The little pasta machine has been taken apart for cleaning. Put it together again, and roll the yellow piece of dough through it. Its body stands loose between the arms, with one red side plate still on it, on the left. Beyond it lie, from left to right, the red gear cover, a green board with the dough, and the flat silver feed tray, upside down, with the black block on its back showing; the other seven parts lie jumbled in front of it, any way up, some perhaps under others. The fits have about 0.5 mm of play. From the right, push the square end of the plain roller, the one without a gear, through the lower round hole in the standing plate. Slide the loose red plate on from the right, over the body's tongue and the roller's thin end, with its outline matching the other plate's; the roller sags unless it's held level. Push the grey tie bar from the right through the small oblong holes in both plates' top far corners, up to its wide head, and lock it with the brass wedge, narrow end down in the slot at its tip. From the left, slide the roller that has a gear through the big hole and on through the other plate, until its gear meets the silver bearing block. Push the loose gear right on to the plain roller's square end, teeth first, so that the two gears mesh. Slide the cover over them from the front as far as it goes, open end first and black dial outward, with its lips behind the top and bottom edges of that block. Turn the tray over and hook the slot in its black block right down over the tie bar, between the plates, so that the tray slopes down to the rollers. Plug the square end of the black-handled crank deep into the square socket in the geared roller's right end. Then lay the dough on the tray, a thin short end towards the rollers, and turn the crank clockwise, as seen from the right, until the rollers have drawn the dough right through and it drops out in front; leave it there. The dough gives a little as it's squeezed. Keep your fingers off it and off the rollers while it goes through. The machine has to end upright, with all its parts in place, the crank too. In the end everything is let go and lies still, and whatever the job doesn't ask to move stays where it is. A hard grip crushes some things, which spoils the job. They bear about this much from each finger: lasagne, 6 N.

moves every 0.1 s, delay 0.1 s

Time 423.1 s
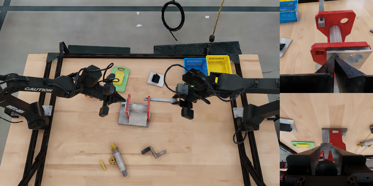C567 R528726336439579506490500400024 L478727336584553490488501401000

R497499500
R497499500
R496500500
R496499501
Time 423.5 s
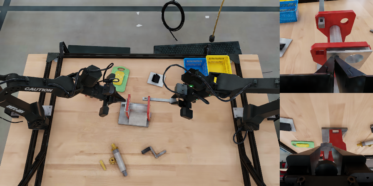C567 R527726336439579506490501400024 L478727336584553490488501401000

R497500501
R497500501
R497499500
R497499500
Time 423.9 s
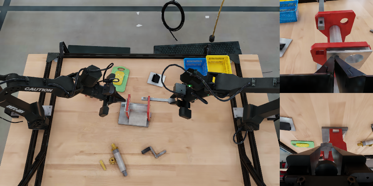C567 R526726336439579506490500400024 L478727336584553490488501401000

R496499500
R496500501
R496500501
R496500500
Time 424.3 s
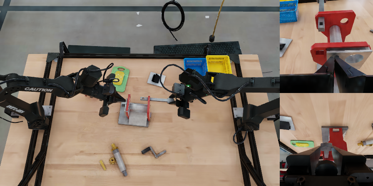C567 R525726336439579506490501400024 L478727336584553490488501401000

R497500500
R497499500
R497500500
R497500500500501501490
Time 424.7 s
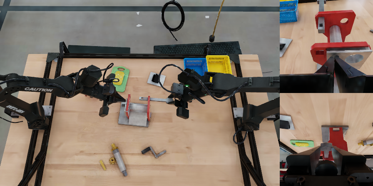C567 R524726336439579506490501400024 L478727336584553490488501401000

R496499500
R497500501
R496499501
R497500500
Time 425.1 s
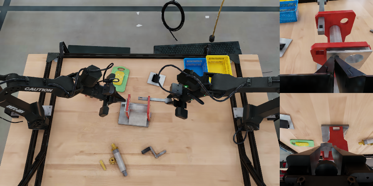C567 R523726336438578507490500401024 L478727336584553490488501401000

R497499500
R497500501
R496500501
R496499500
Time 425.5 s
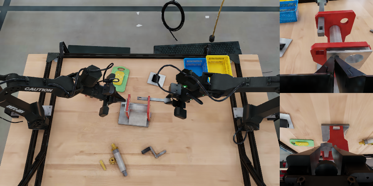C567 R522726336438578507490501401024 L478727336584553490488501401000

R497500500
R497500500500501501490
R497500500
R497500500
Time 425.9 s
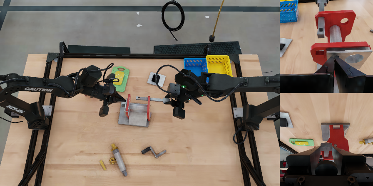C567 R520726336438578507489500401024 L478727336584553490488501401000

R497499501
R496500501
R496500500
R496499500
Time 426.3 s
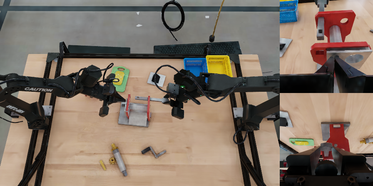C567 R519726336437578507489500401024 L478727336584553490488501401000

R496499500500501501490
R497500501
R498500501
R497499501
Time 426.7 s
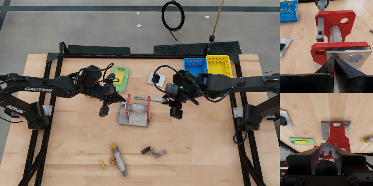C567 R518726336437577508488500401024 L478727336584553490488501401000

R496499500
R496500500
R496500501
R496499501500500501490
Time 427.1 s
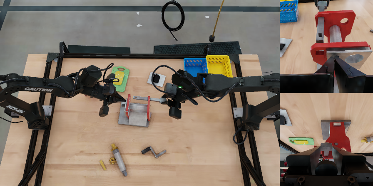C567 R517726336437577508488500401024 L478727336584553490488501401000

R497499501
R498499500
R498499500
hold
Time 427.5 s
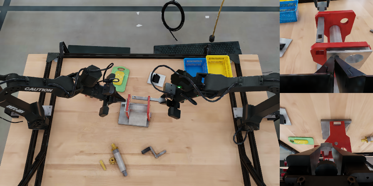C567 R516726337437577508488500401024 L478727336584553490488501401000

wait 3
R499499500500500501490
R499500500501500502490
R498501501
R497500500
R497499501
R496500501
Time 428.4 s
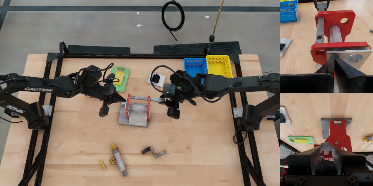C567 R515727337436576508488501401024 L478727336584553490488501401000

R495499501
R500500500
R500500500
hold
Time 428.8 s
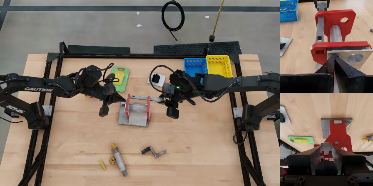C567 R515727337436576508488501401024 L478727336584553490488501401000

hold
hold
R501500500
R502500500500499500490
hold
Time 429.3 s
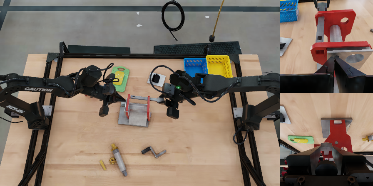C567 R515727337435576508488501401024 L478727336584553490488501401000

hold
R499500501
R498500500
hold
